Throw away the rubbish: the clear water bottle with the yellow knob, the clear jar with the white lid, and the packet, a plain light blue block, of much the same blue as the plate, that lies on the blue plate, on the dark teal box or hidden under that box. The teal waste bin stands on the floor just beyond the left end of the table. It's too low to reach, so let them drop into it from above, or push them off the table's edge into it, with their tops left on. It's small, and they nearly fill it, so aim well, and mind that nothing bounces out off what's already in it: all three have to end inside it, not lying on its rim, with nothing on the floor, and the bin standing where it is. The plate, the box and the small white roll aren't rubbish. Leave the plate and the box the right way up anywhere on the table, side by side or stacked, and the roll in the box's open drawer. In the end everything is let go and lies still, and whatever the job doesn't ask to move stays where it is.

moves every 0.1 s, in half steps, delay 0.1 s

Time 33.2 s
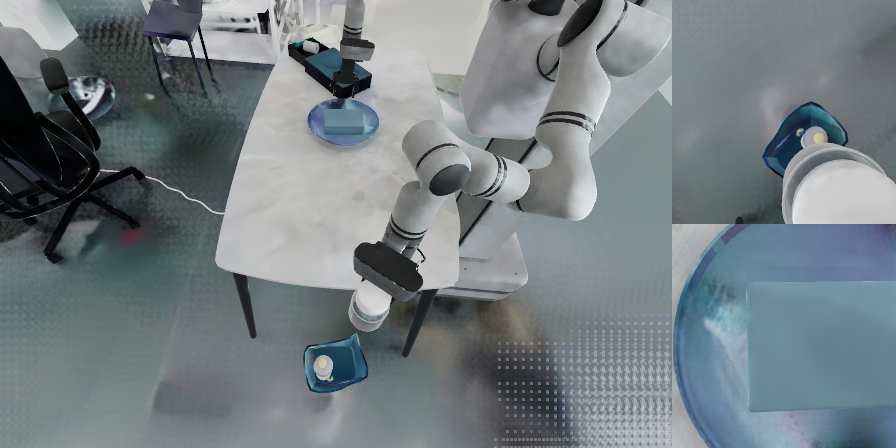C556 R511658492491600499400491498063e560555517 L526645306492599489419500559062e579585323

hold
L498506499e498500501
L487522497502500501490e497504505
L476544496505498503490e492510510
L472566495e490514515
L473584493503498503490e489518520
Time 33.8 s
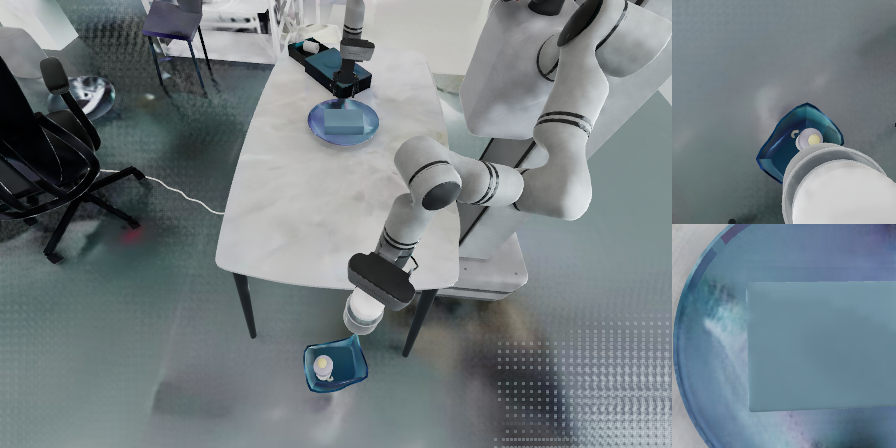C556 R511658492491600499400491498063e560555517 L523651304491599491419498558061e578586324

L477594492e489520521
L489600489e486518524
L497600490499502498490e486516524
L506594490497502497490e487514522
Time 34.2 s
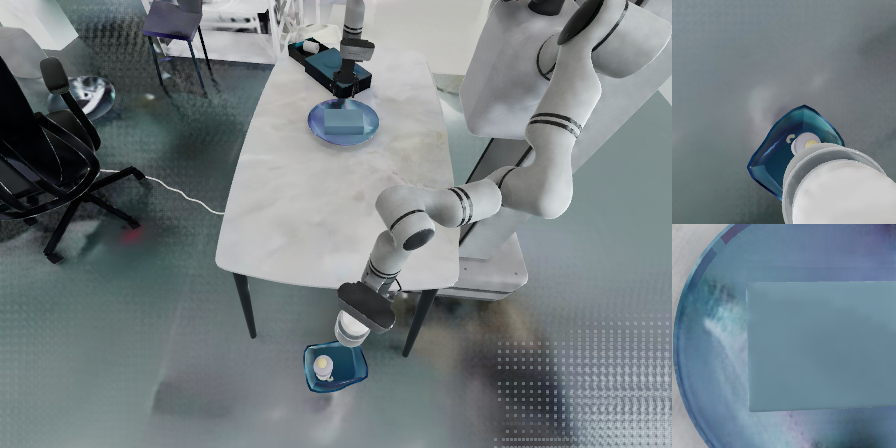C556 R511658492491600499400491498063e560555517 L519670301490599492418496558061e576590328

L511578493495502497490e489514521
L511558495495504497490e494512516
L510538499e496506509
L502514501e499504504
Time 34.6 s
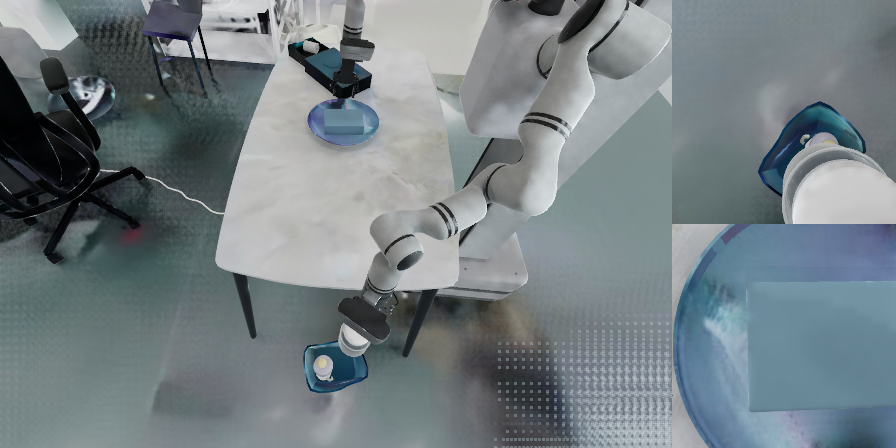C556 R511658492491600499400491498063e560555517 L522685300492599489419500559061e574592331

hold
hold
hold
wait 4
L500500500500500500514
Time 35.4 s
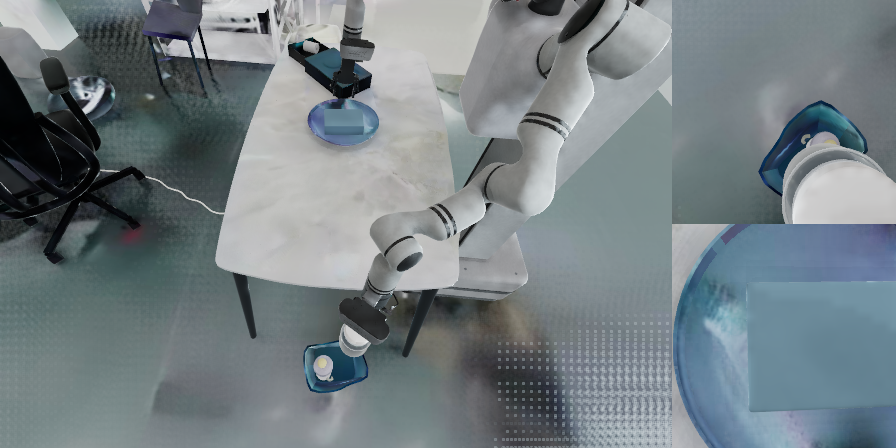C556 R511658492491600499400491498063e560555517 L522686300492599489419500559061e574593332

hold
hold
L500498500
L500476500
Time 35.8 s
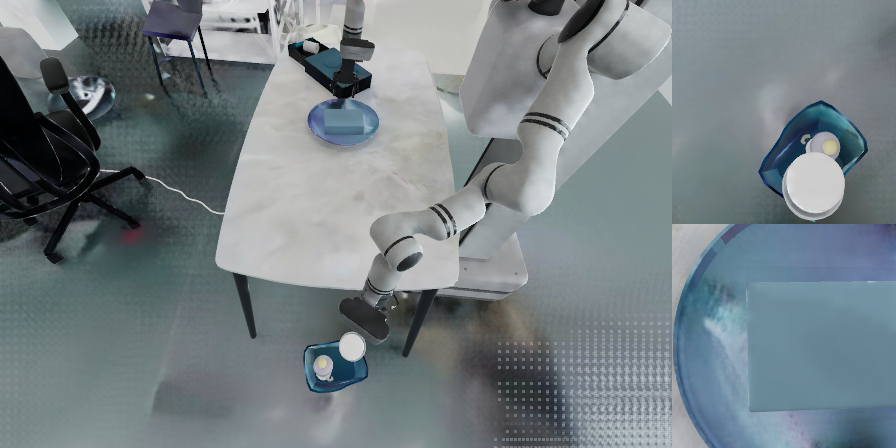C556 R511658492491600499400491498063e560555517 L522686300492599489419500559064e575593332

L502456499
L504434499500510500500
L507422504500520500500
L508422506498526501500
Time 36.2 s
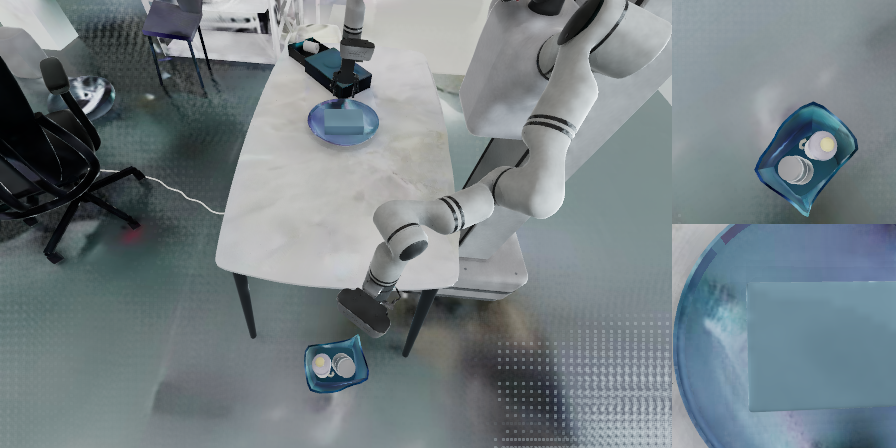C556 R511658492491600499400491498063e560555517 L521675301491599489423500564064e577592329

L510428508498530501500
L510428508499532502500
L508428506499530502500
L508428508498530501500
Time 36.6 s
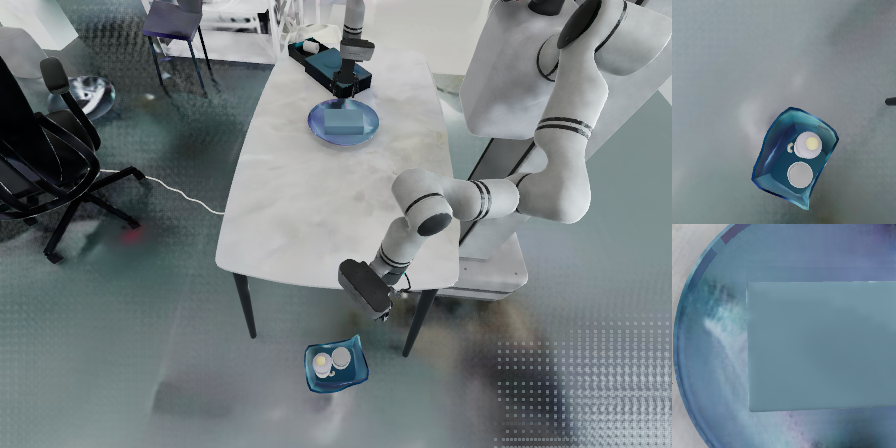C556 R511658492491600499400491498063e560555517 L522660303487599491440499580064e582589324

L506428509498532501500
L506442507498524501500
L505458503498516501500
L504478501500508500500
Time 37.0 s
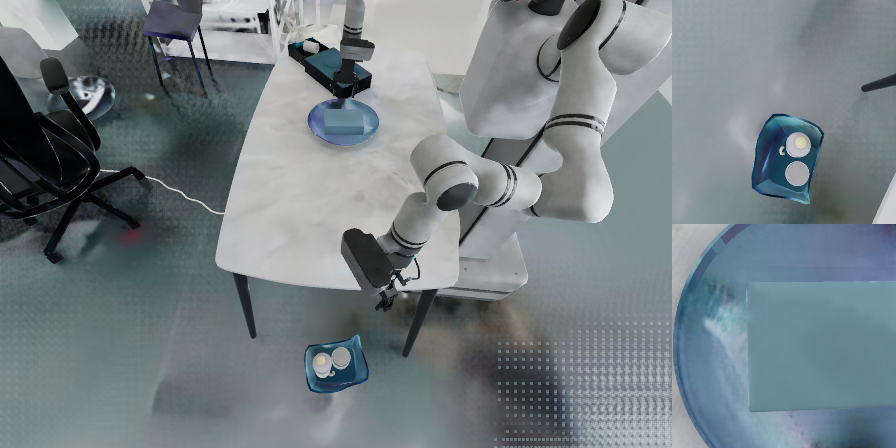C556 R511658492491600499400491498063e560555517 L523647305484598493458500591064e584585320

L504494499
hold
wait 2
L495510520506504500500e497504503
L475534577519514501500e488514516
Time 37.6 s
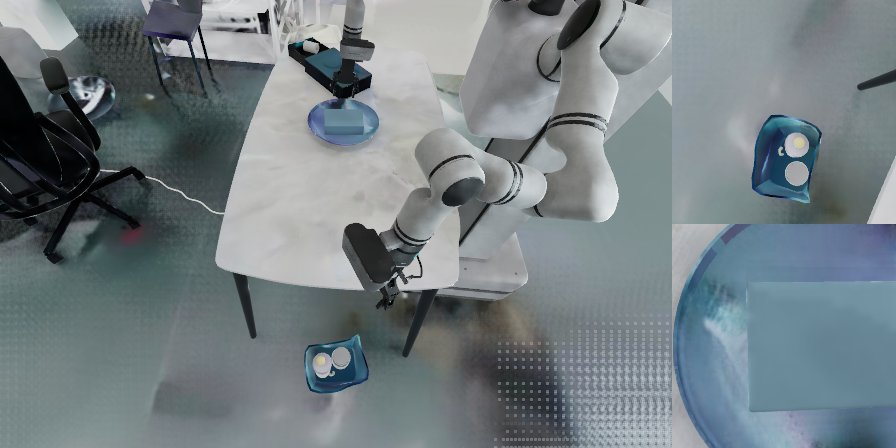C556 R511658492491600499400491498063e560555517 L523645306484599494460499592064e583584320

L450562656538526504500e471530532
L435574730555536506500e459540550
L438566783564540508500e451546567
L451544817570538508500e451546579
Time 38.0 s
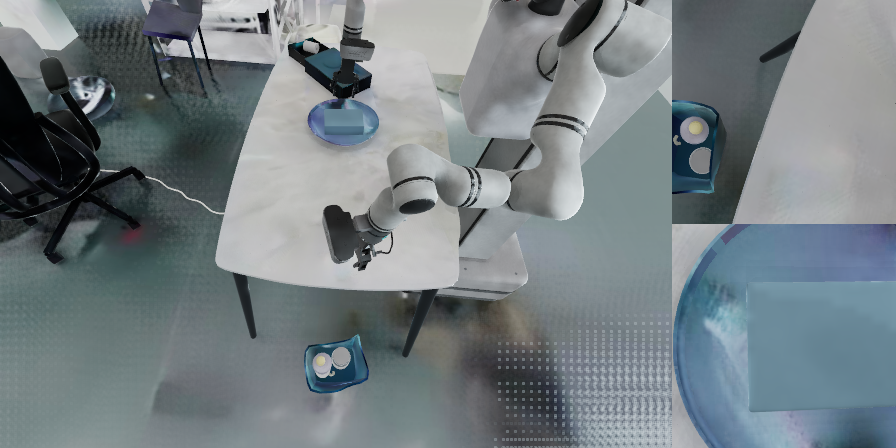C556 R511658492491600499400491498063e560555517 L513658341483595526480471593064e578590327

L472522826570532506500e453542589
L492500808565526504500e458536592
L510486774556520500500e464528590
L520480724545514498500e473520579
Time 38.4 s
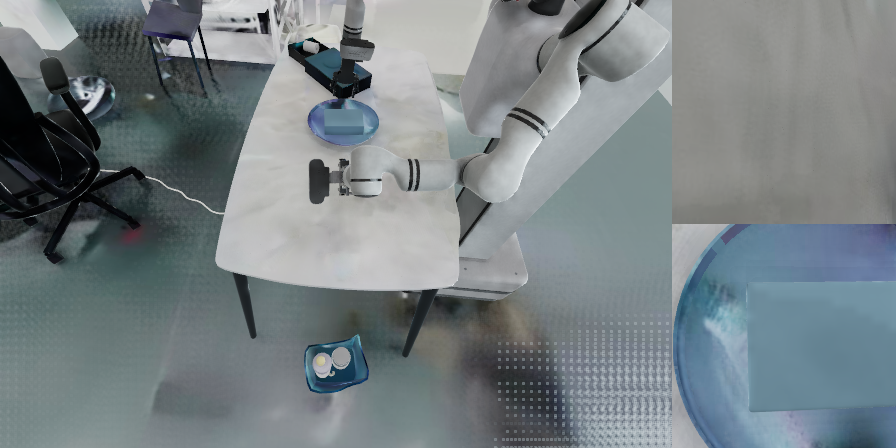C556 R511658492491600499400491498063e560555517 L509662405490571570500430571064e569598344

L521482664532510498500e481512563
L515490595518504497500e490506540
L506496538506502498500e496502516
L500500508
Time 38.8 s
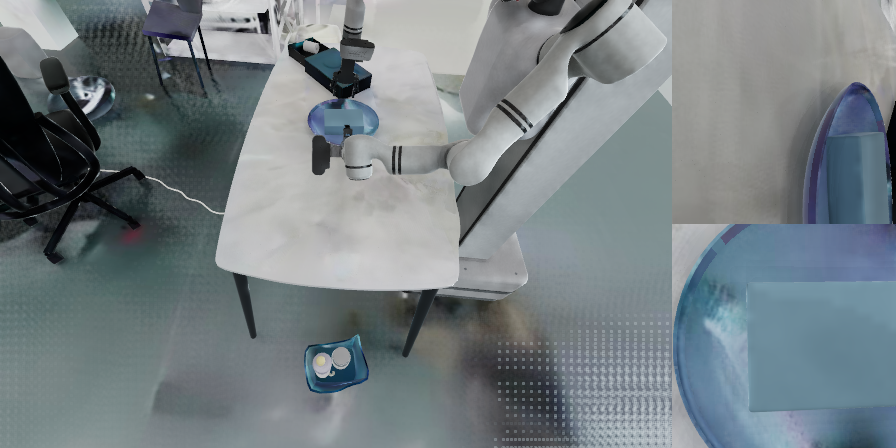C556 R511658492491600499400491498063e560555517 L512659433496556583503417556064e566600355

hold
hold
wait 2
L495510522506492500500e514514513
L489530559517478502500e538536535
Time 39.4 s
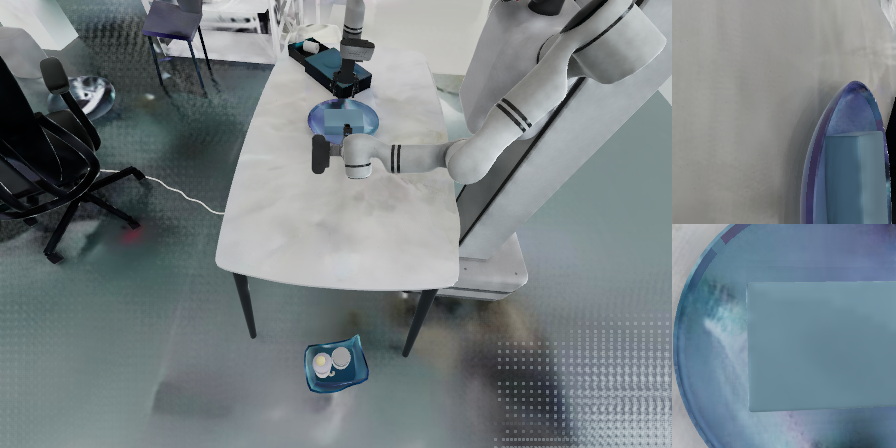C556 R511658492491600499400491498063e560555517 L511659435495555583503417555064e566601356

L495536566516474500500e544540542
L503520536510486497500e529522523
L501504510
hold
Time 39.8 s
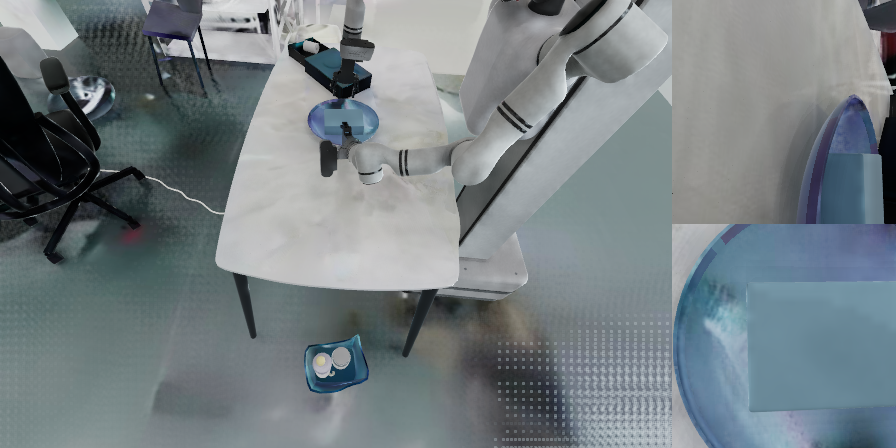C556 R511658492491600499400491498063e560555517 L510664444485548586497412548064e571606362

hold
hold
R500514485
R501528471
R501536471
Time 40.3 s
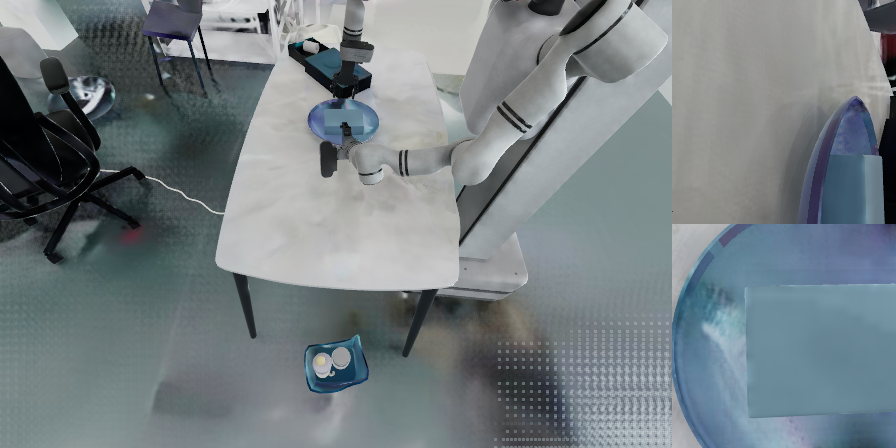C556 R511659490491600499400491498063e560556516 L510664444484548586497412548064e571606362

R499540480
R499542490
R503542495
R503528489
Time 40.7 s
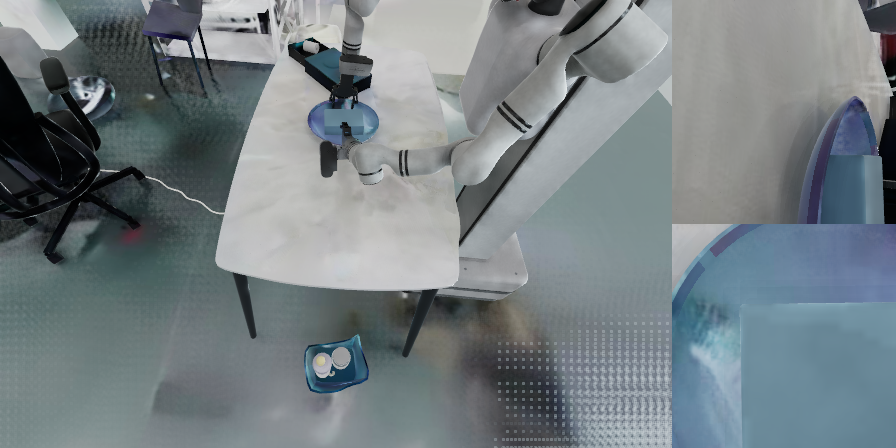C556 R511667487491600499400491498063e558561512 L510664444484548586497412548064e571606362

R502514477
R501504471
R498500469
R498500469e496510486
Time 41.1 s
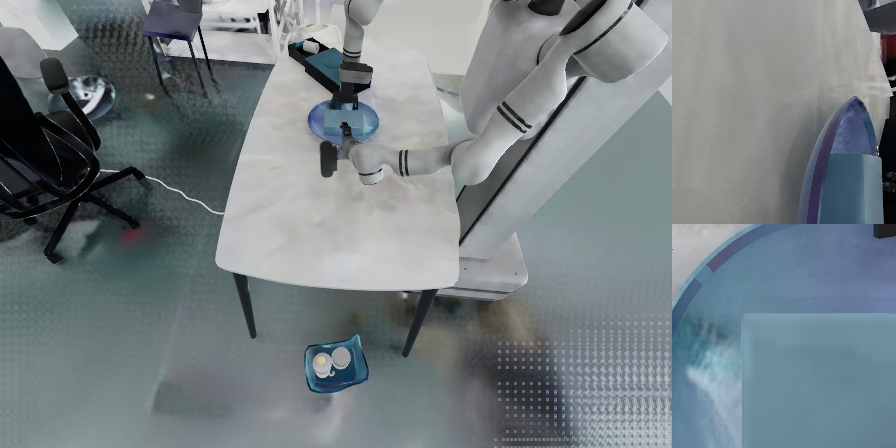C556 R511670482492600499400492498063e557564509 L510664444484548586497412548064e571606362

R500500469e496512486
R501502471
R500500469
R500500469
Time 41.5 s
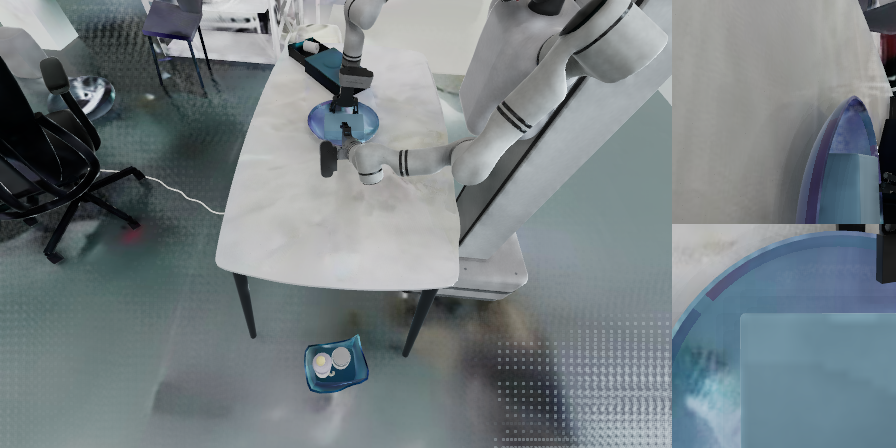C556 R511670477492600499400492498063e556565505 L510664444484548586497412548064e571606362

R499500473
R499500480
R499498480
R499500480
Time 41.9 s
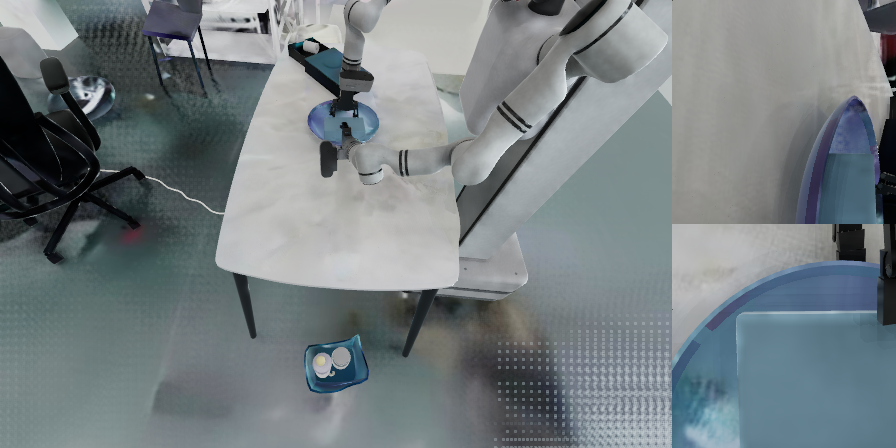C556 R511670472492600499400492498063e556566502 L510664444484548586497412548064e571606362

R498500478
R500500475
R500498475
R500498477
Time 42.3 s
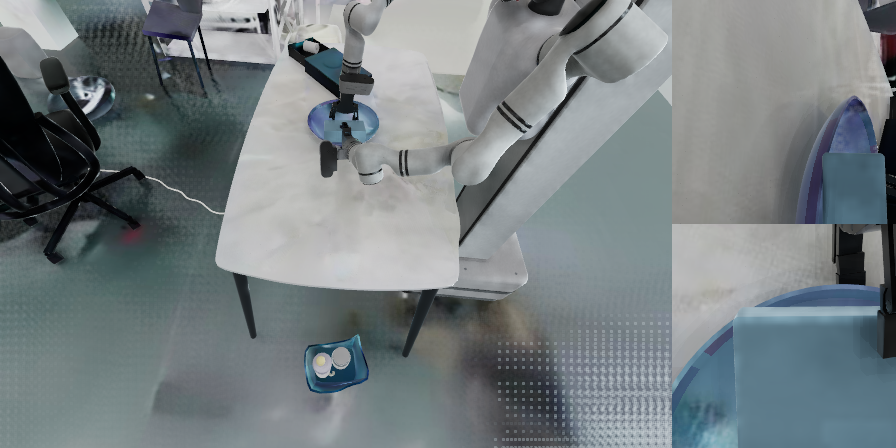C556 R511670469492600499400492498063e555566499 L510664444484548586497412548064e571606362

R498500478
R499500480
R500500485
R501498487
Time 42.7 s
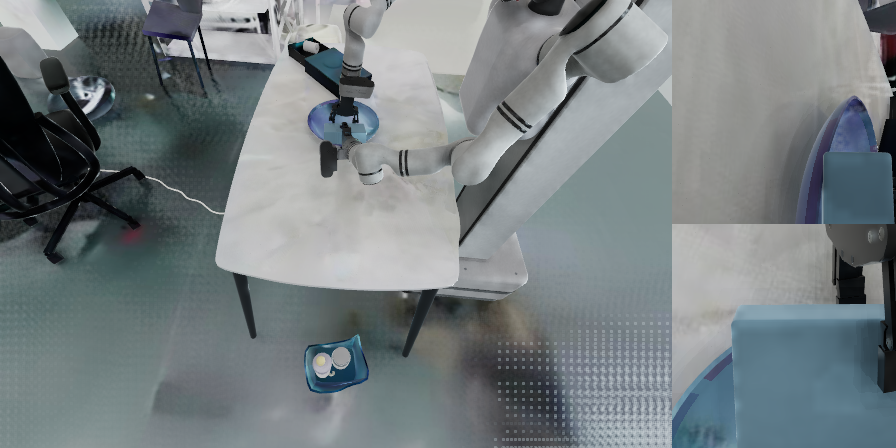C556 R511670465492600499400492498063e554566497 L510664444484548586497412548064e571606362

R498498486
R498500484
R500500485
R501500489
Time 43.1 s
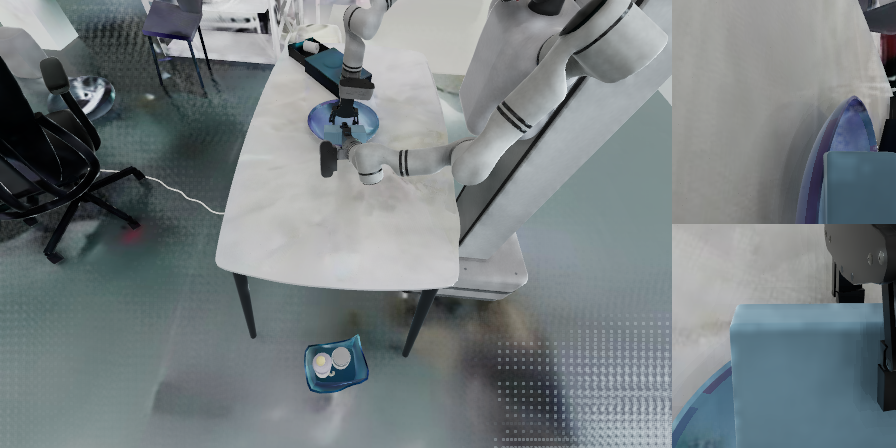C556 R511670463492600499400492498063e554566495 L510664444484548586497412548064e571606362

R498498494
R499498496
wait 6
R500500492 L500496494
R500500485 L501494487
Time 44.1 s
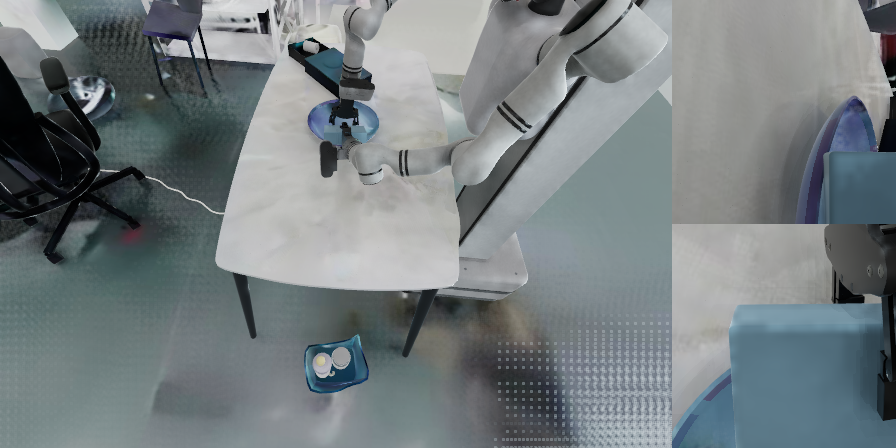C556 R511670462491600499400491498063e554566494 L510664444484548586497412548064e572606362

R502502483 L500492484
R502502485 L500492484
R502502485 L500494484
R502500485 L500494485
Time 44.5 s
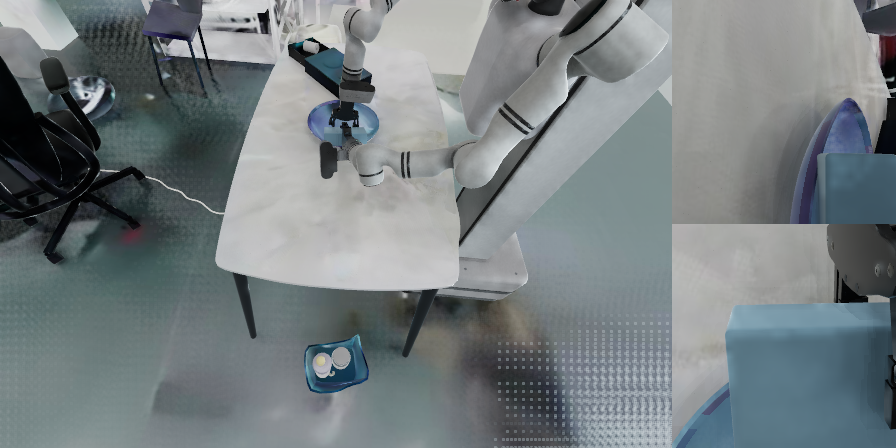C556 R511670459491600499400491498063e554567492 L510662441484548586497412548065e572606360

R502500491 L500496492498500501460e499496482
L501498496498500501460e498496484
L498494499502500501460
L498498499502500499460
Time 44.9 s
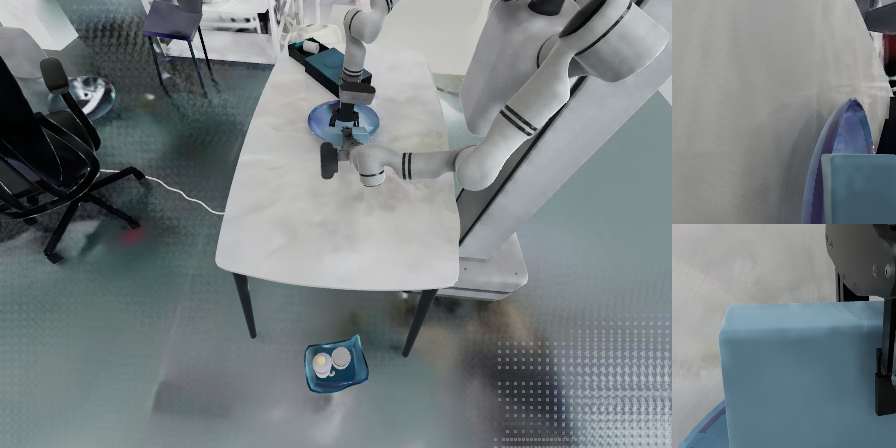C556 R511670457491600499400491498063e554567491 L511662439484549586497413549044e572605357

L498498499500500500460
L498498501500500500460
R499484513 L499480496
R499466527 L500464492
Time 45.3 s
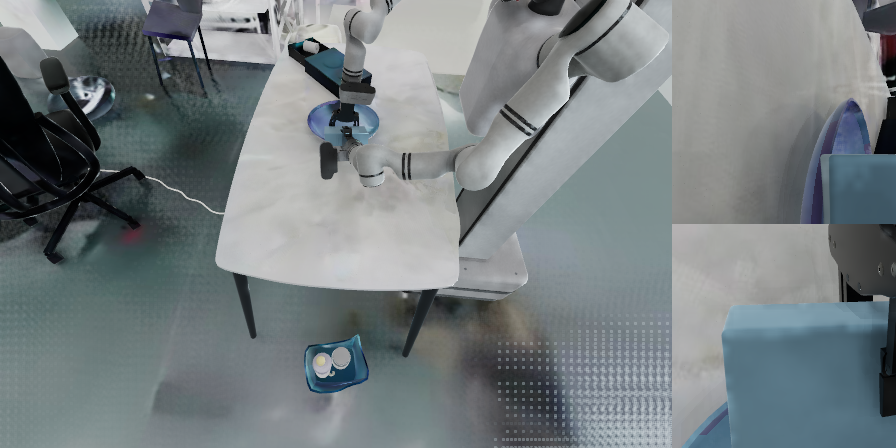C556 R511669457492600499400492497063e554566492 L511660440484548586497412548043e572605357

R496436540 L498450484
R496416547 L501448479498500501462
R491406546 L501446479499500502465
R493406543 L501448481499500502465
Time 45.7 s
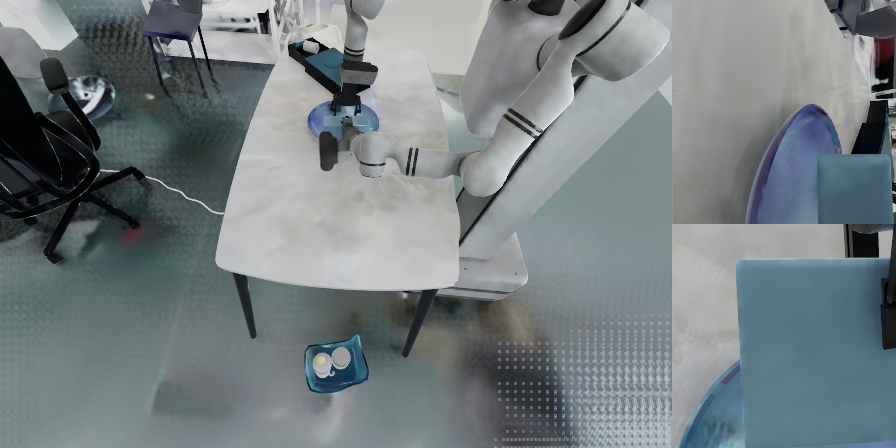C556 R512656464492600498400492497063e554558499 L510649437484547587497412547036e573604352

R495428536 L500456484498500501465
R495448528 L500464485e493484473
R498474515 L499482488e495488481
R498490507 L498496492
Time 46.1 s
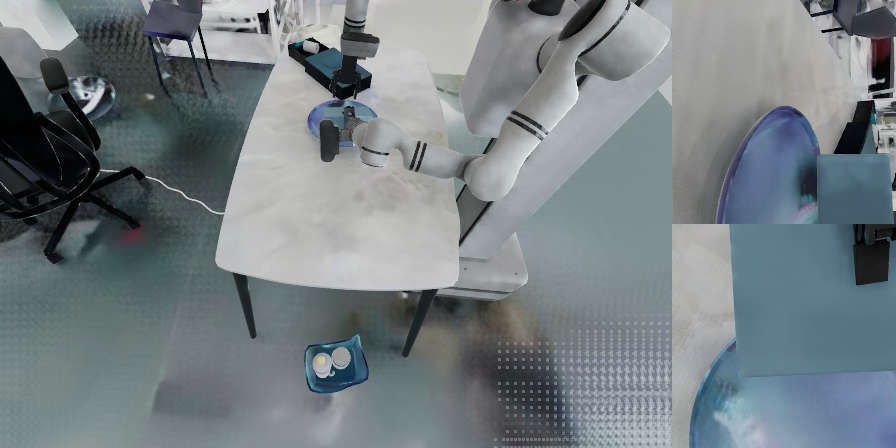C556 R511643469492600499400492498063e555549505 L511640435484548586497412548036e573602347

R501498504 L497502497
R501498504 L498500499
R501498504
R501500504
hold
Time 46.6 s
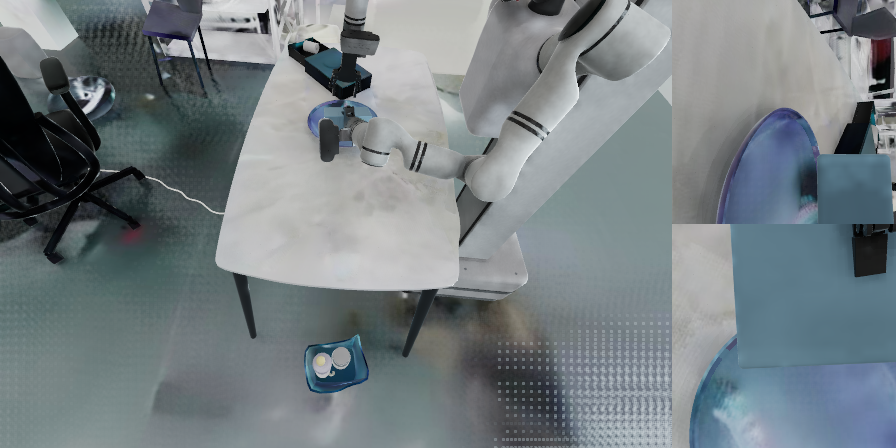C556 R511642469491600499400491498063e555549506 L511640434484548586497412548035e573602346

hold
Le500500500
L492498500502496499490e502500499
L480496501503488497490e504502499
L471494499507482494490e506504498
L464494497509480494490e508504500
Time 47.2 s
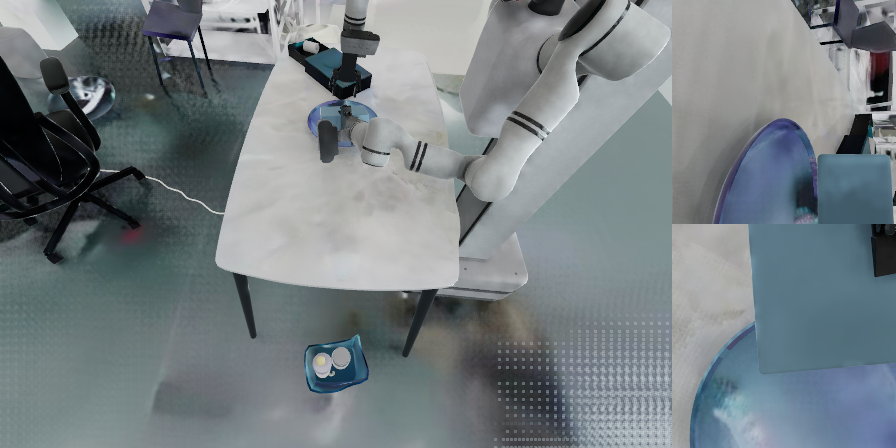C556 R511642469491600499400491498063e555549506 L507639434480547586493412546035e574602346

L456492497513474493490e508506500
L448490493514470490490e513506501
L443488486518466489490e513506501
L435486480520462489490e515508500
